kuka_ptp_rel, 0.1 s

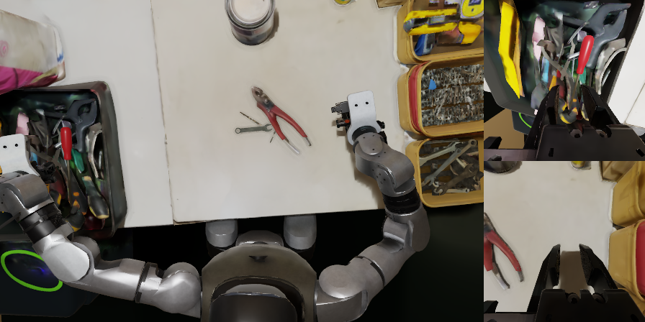R joints -39 -54 12 -5 80 71 -32, 344 -209 89, 61 2 -79, 20 -97 13, 28. L joints -91 92 -87 48 -36 65 -60, 213 474 170, 15 23 -96, 18 -96 -20, 32. Camera 292 -7 874, -9 6 -99, 0 -100 -6

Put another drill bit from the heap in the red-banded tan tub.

R: PTP_REL {A1 -0.82, A2 1.14, A3 1.84, A4 -0.13, A5 -1.27, A6 -0.33, A7 1.59}
R: GRIP(27.8)
L: GRIP(32.3)
